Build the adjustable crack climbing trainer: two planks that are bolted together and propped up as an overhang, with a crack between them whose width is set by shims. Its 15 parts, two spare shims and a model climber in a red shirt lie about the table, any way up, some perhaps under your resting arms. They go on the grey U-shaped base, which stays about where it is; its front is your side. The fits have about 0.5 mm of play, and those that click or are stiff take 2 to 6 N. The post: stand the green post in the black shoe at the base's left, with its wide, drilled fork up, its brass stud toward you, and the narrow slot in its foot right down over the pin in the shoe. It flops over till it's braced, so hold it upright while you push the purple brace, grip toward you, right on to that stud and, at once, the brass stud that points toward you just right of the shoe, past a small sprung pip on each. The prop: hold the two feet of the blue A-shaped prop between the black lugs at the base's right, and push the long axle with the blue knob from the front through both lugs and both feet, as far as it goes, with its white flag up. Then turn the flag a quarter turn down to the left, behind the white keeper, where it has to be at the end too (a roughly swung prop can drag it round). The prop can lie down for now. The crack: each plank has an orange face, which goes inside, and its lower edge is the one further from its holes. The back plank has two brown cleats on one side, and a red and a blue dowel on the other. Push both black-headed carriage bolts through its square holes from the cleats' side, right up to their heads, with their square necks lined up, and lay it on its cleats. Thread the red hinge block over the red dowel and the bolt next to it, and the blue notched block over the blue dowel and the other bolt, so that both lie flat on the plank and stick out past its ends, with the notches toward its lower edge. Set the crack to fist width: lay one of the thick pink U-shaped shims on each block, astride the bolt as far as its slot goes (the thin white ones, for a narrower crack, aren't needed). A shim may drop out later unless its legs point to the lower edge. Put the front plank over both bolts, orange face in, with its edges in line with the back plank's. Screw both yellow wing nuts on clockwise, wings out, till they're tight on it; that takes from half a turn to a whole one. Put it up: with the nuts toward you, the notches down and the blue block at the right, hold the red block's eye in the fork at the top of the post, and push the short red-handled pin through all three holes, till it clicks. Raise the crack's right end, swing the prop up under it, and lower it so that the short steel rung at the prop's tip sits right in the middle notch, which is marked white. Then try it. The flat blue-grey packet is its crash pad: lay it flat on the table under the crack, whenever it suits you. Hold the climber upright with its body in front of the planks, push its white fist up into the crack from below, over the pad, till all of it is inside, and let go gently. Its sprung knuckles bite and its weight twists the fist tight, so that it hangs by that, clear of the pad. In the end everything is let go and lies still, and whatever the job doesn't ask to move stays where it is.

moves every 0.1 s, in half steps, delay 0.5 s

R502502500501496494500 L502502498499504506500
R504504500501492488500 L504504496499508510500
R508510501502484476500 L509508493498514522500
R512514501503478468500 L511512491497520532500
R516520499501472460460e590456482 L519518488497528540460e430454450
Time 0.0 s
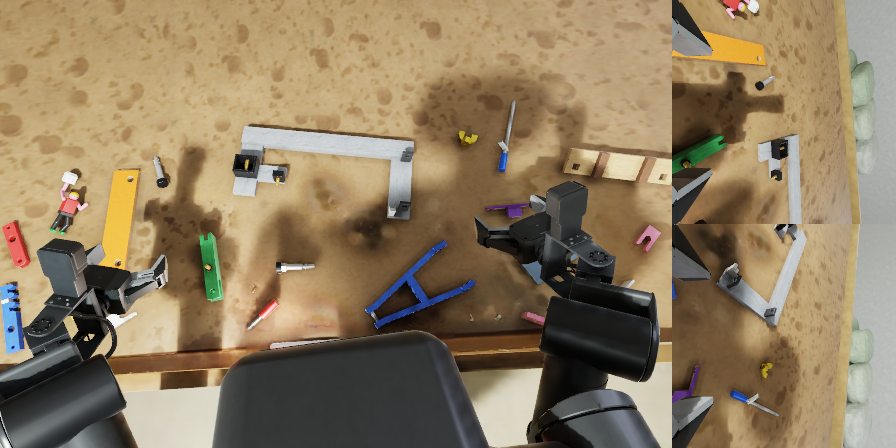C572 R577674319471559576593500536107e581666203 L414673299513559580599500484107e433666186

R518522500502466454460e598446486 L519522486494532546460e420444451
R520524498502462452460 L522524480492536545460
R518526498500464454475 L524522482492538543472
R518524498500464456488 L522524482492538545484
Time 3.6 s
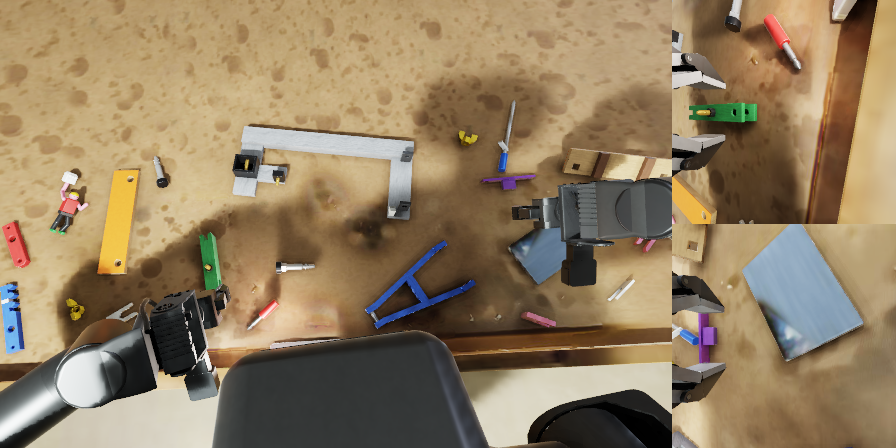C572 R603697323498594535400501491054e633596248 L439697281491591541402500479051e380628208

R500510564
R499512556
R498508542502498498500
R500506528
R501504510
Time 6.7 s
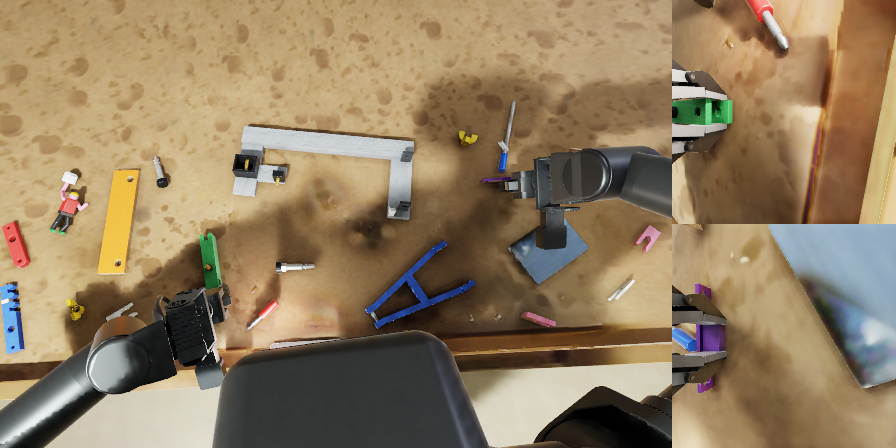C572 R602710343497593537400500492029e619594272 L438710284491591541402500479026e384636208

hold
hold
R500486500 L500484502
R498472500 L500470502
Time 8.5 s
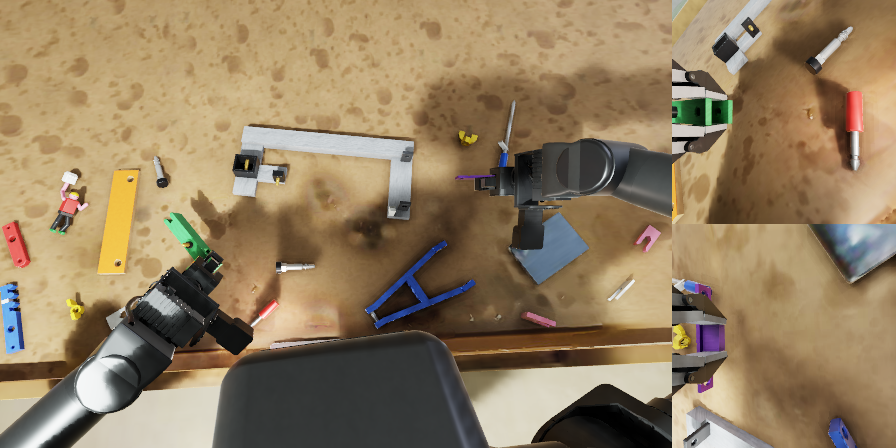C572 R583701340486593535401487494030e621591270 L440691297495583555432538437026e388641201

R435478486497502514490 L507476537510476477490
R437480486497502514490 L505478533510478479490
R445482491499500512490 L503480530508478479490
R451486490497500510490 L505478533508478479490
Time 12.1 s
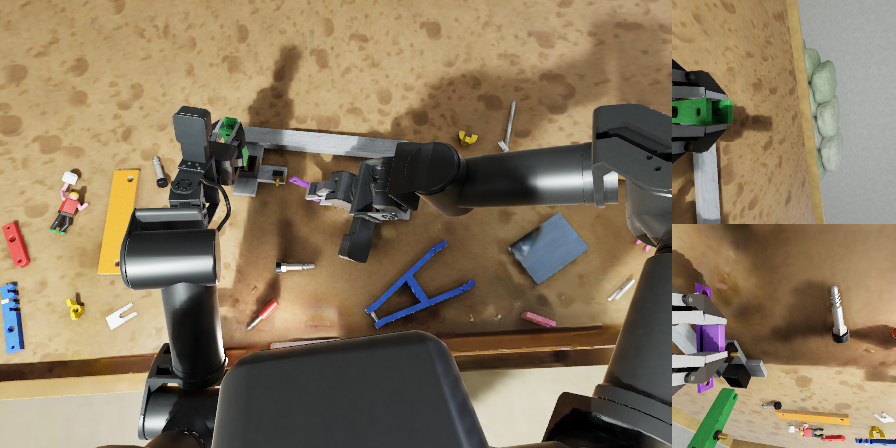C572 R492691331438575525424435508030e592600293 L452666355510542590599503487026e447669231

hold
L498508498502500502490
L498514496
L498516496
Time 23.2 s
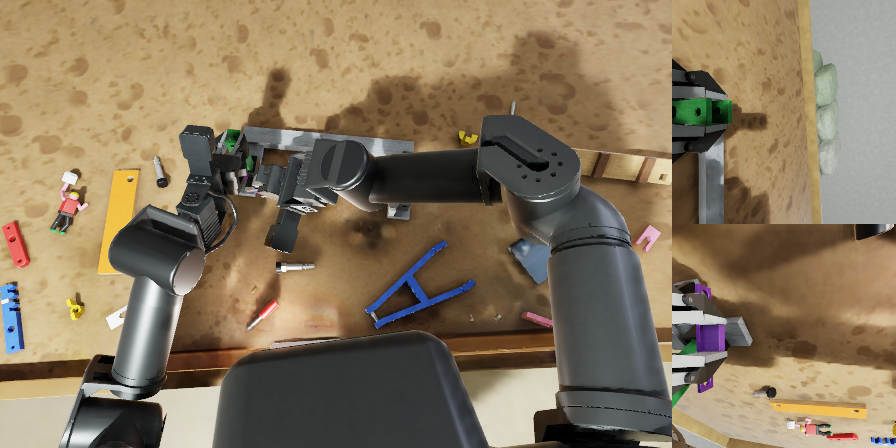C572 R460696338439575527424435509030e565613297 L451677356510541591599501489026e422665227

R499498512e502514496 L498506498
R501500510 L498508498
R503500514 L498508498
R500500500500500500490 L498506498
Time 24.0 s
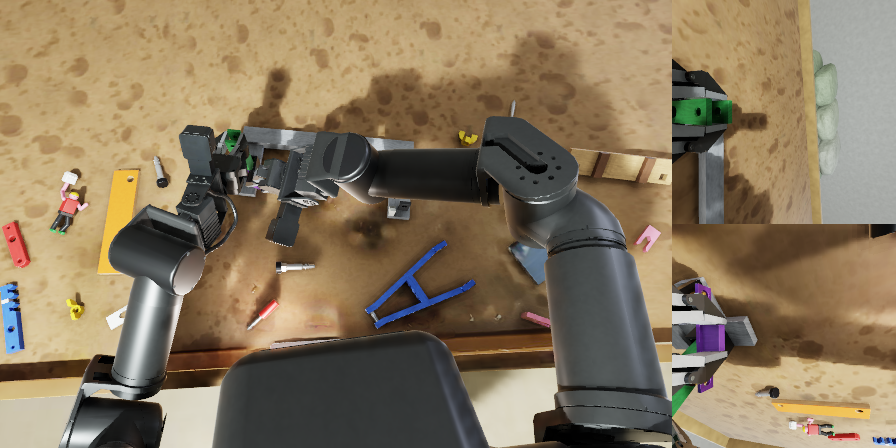C572 R460696340439575525424435509030e564615297 L451677356510541591599501489026e422665227

L500504500
L500502500500502500490
L500502500500502500514
L498502500500500500514
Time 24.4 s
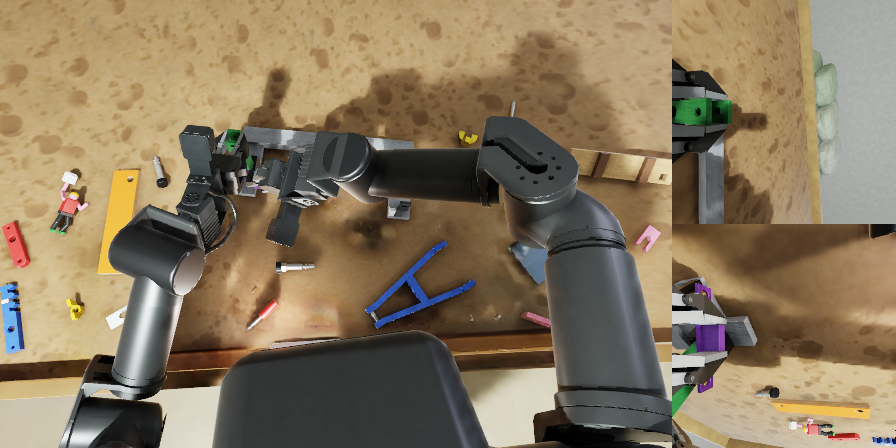C572 R460696340439575526424435509030e564615297 L451677356510541591599501489026e422665227

L500500500500500500511
hold
hold
hold
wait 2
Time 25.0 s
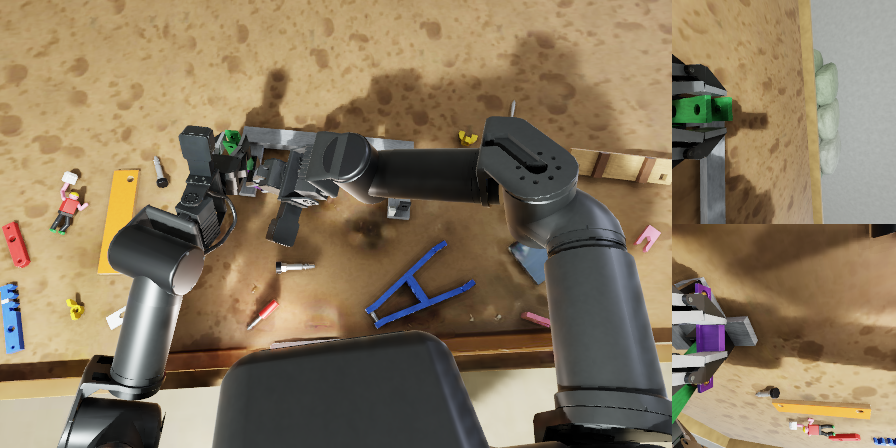C572 R460696340439575526424435509030e564615297 L451678356511541591599501488038e421665227

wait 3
L499490492
L497480484
L494468473
L493460467498498500500
L494464471
L494472479
L497488490
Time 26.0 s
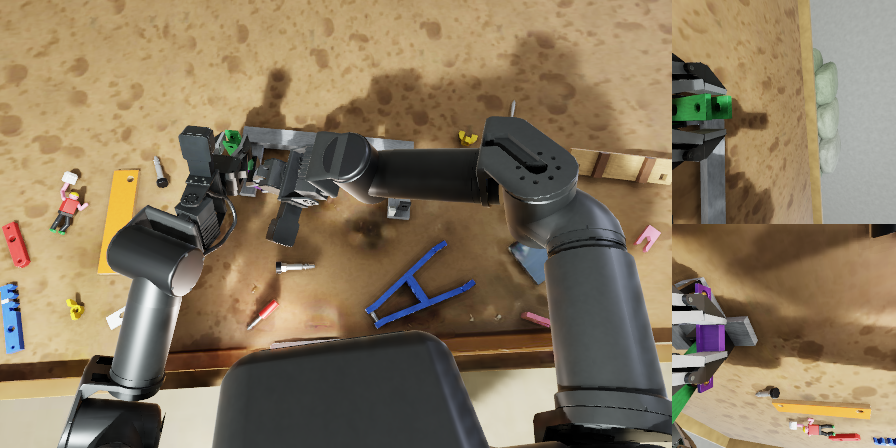C572 R460696340439575526424435509030e564615297 L452676355511541591599501488038e421665226

L498496498
hold
hold
hold
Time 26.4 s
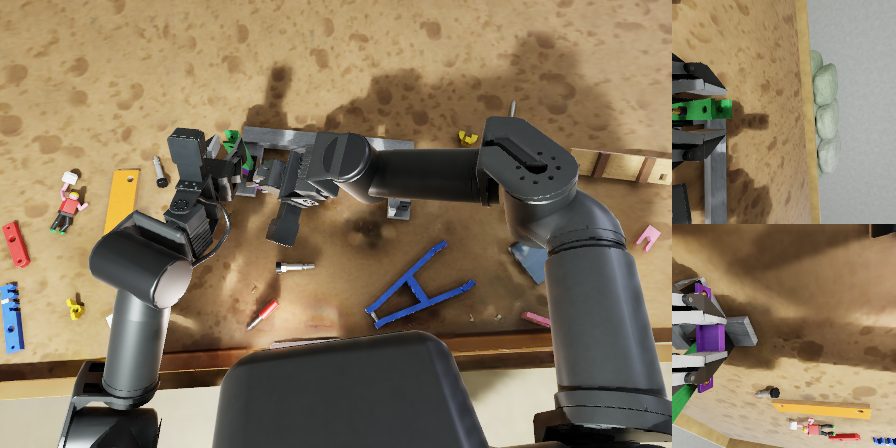C572 R460696340439575526424435509030e564615297 L451669349511542590599501488038e420665224

R500500504
R501500506
R501500508
R499500506
R499500506
R501500508
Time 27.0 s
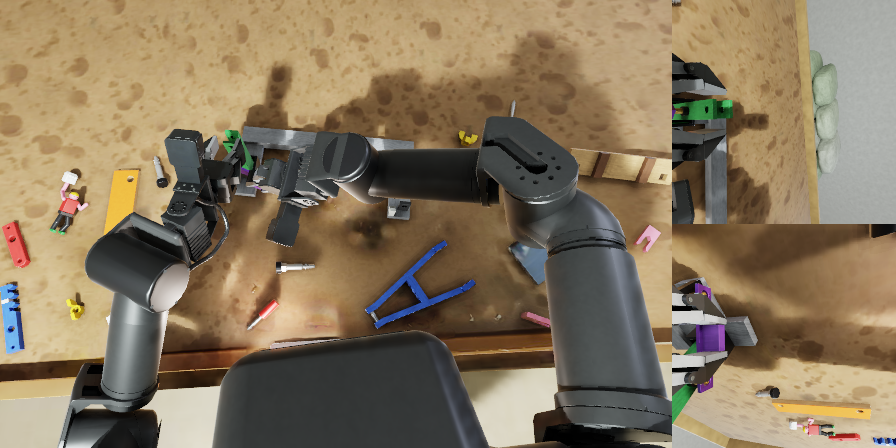C572 R460696341439575526424435509030e564615297 L451668348510542590599501488038e420665224

R501500510
R500500500
R500500500500500500490
hold
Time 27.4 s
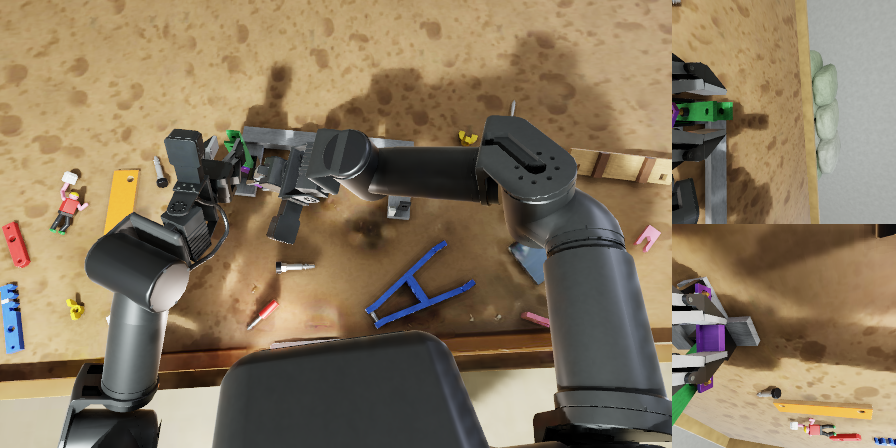C572 R460696341439575526424435508030e564615297 L451668348510542590599500489038e420665224

hold
hold
hold
R500500504
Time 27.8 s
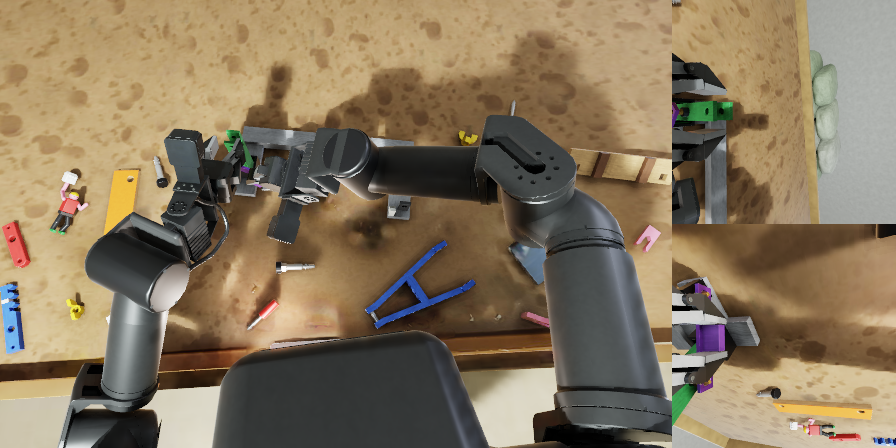C572 R460696341439575525424435508030e564615297 L451668348510542590599500489038e420665224

R501500506
R500500500
hold
R502498500
hold
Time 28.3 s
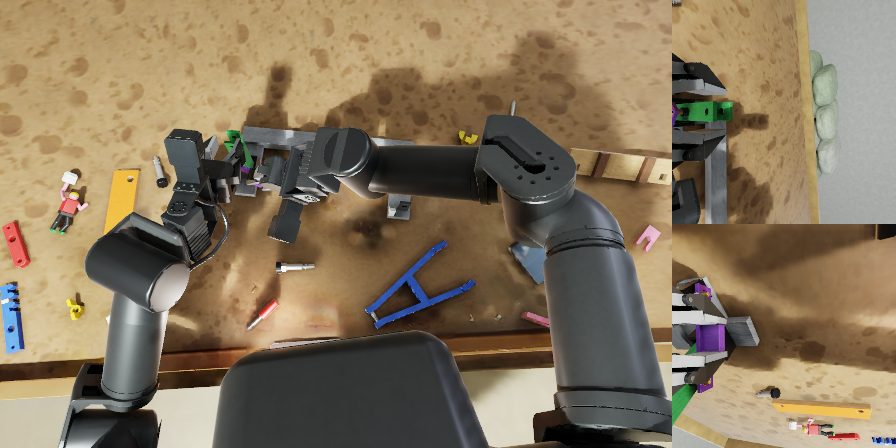C572 R460696341438575525424435508030e564615297 L451668348510542590599500489038e420665224

hold
hold
R502500502
R501500506
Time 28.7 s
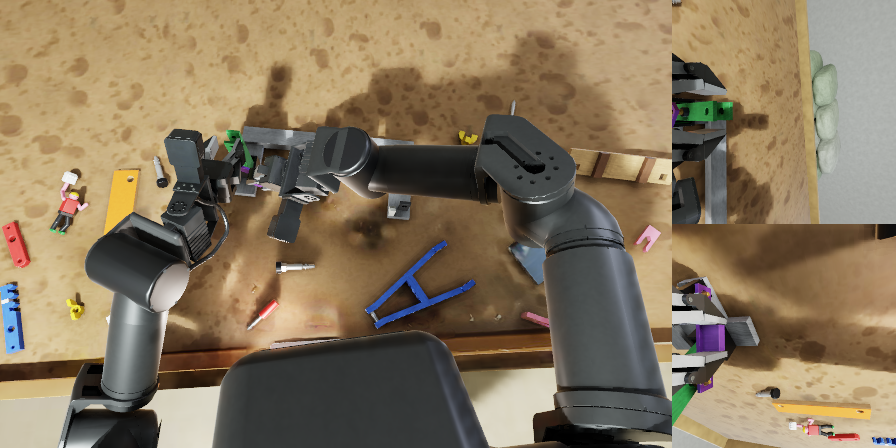C572 R460696341439575525424435508030e564615297 L451668348510542590599500489038e420665224

R501500508
R503500510
R503500510
R501500510
R501500512
R501500510
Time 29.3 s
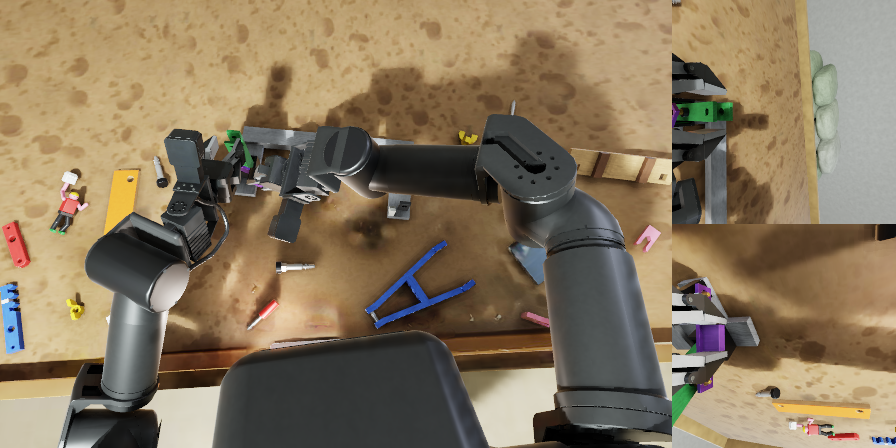C572 R461696342438575525424435508030e564615297 L451668348510542590599500489038e420665224

R501500508e502512496
R501500508e502512496
R500500500500500500490
hold
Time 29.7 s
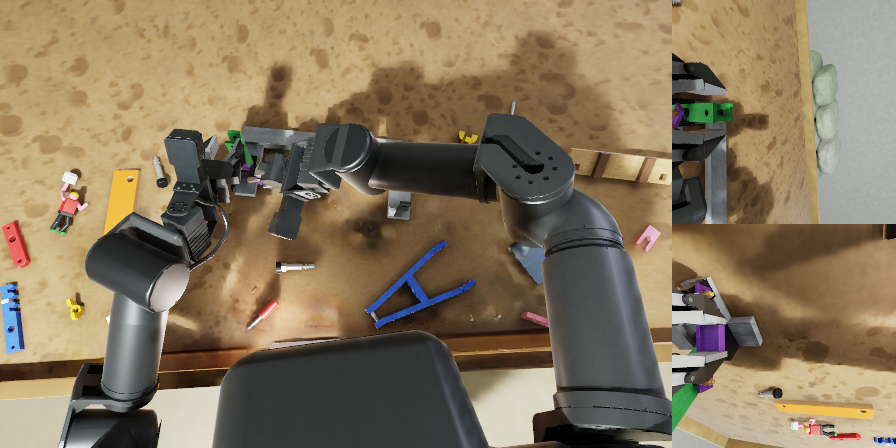C572 R461696343438575525424435508030e563615297 L451668348510542590599500489038e420665224

hold
hold
hold
R500500502500500500514
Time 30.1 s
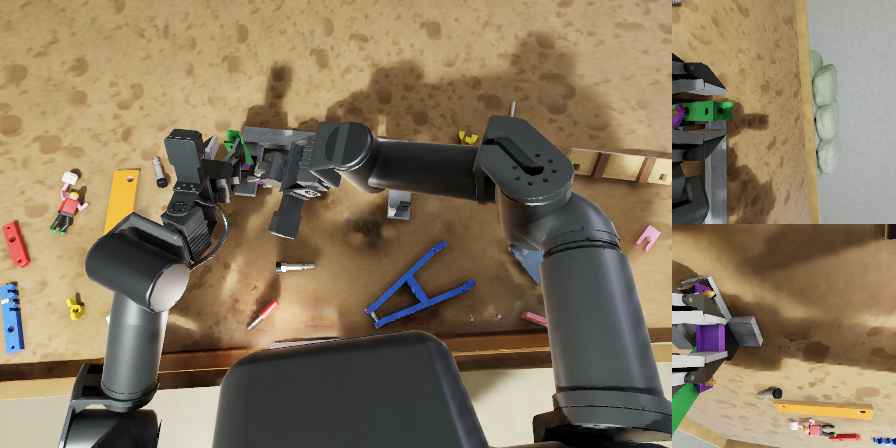C572 R461696343438575524424435508030e563616296 L451668348510542590599500489038e420665224

R500500502500500500512
R500500500500500500509
hold
hold
hold
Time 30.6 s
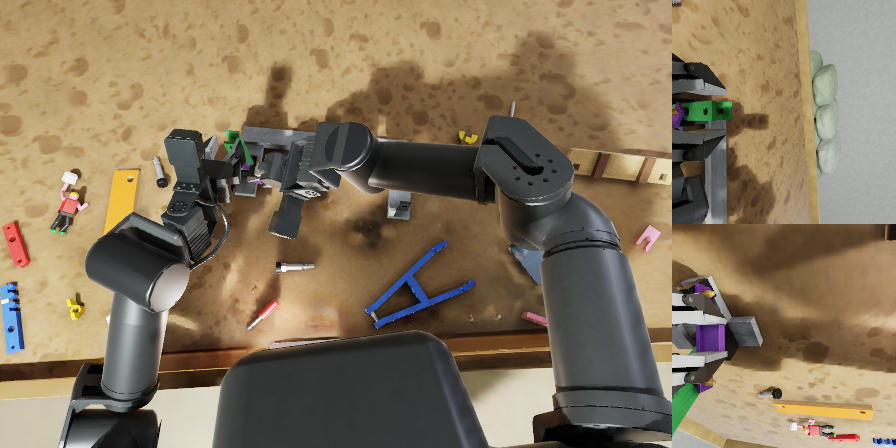C572 R461696343439575524424435508030e563616296 L451668348510542590599500489038e420665224

hold
hold
hold
hold
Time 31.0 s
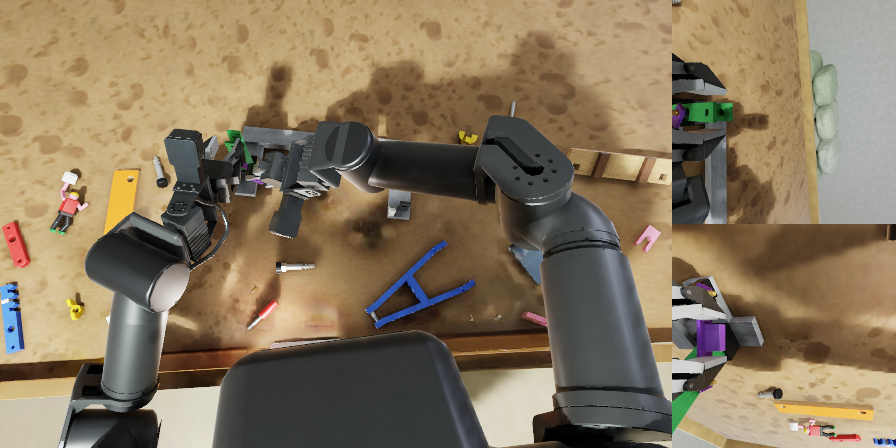C572 R461696343439575524424435508040e564616296 L451668348510542590599500489038e420665224

hold
R503494488
R508488477
R513480461
R516474449
R530478454496502500500
R543486464492504499500
R574498476488508499540
R596504478484510497540
R622510481480512494540
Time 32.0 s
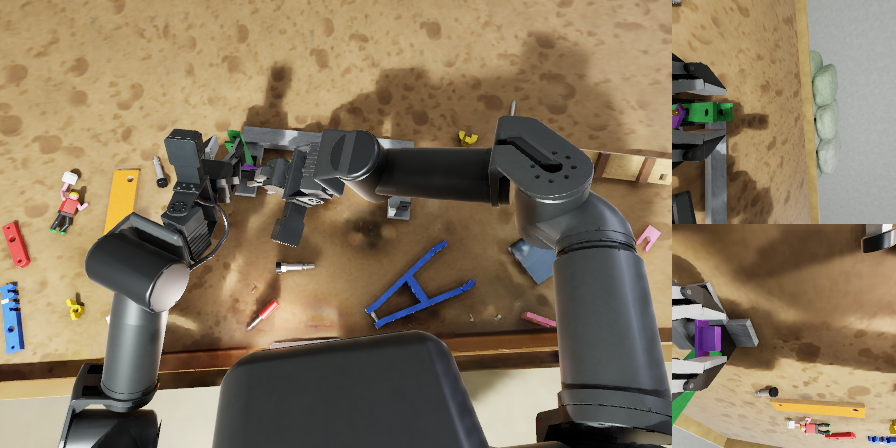C572 R463694338439575525424436508040e569615296 L451668348510542590599500489038e420665224

R633512475478514494535
R641512476477516492524
R639512474477516492512
R639510476479516492500
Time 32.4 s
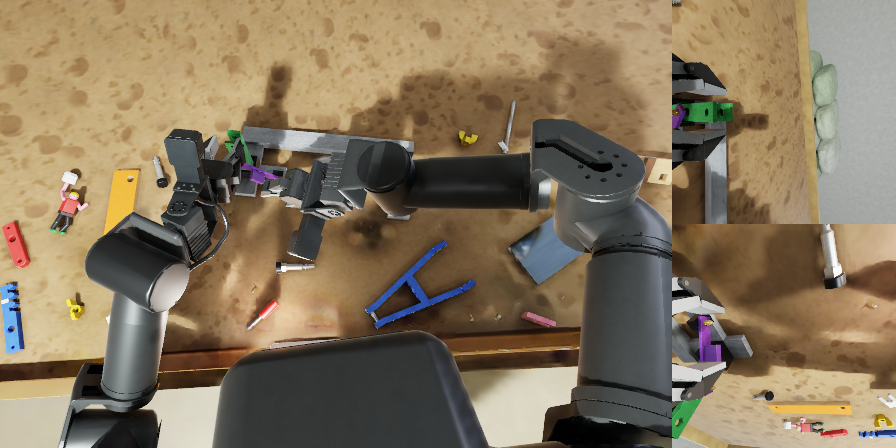C572 R474692331441577522424437515061e582612294 L451668348510542590599500489038e420665224

R641512474479516490500
R641512476481518490500
R639510476481518490500
R639510474481518490500e555476441
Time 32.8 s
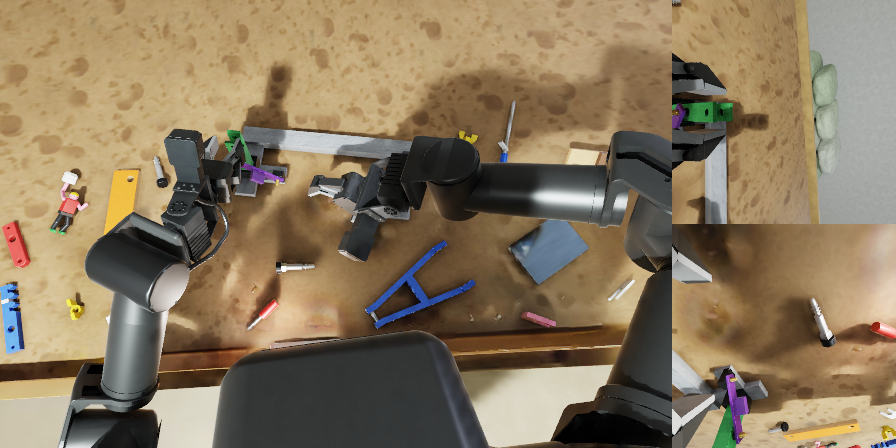C572 R505694325447584514423446535106e603609285 L451668348510542590599500489038e420665224

R638510478481518490500e547478440
R642510478481518488500
R640512478483520488500
R640512478483520488500
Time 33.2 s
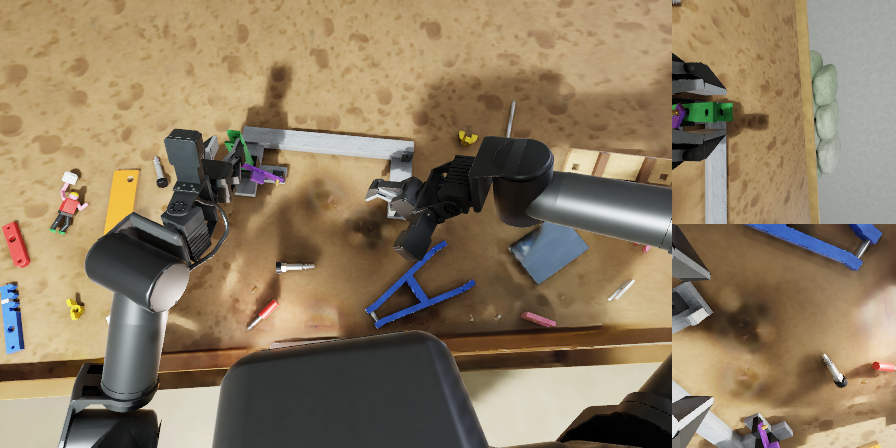C572 R530696321454588508425456549106e616605274 L451668348510542590599500489038e420665224

R640512478483520488500
R640512478483520488500
R639512476483520488500
R634510478485520487500
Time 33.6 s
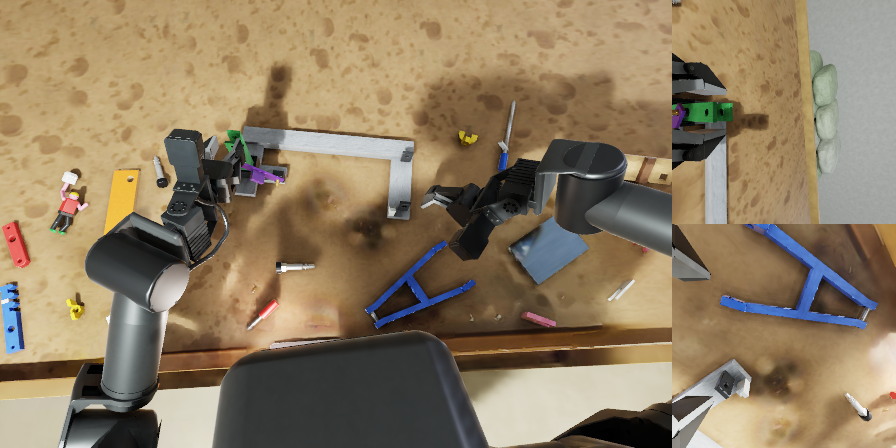C572 R562699315463593500430472565106e627602261 L451668348510542590599500489038e420665224

R628510477487520487500
R604508481489516489500
R586508483491512491500
R555506489494508495500
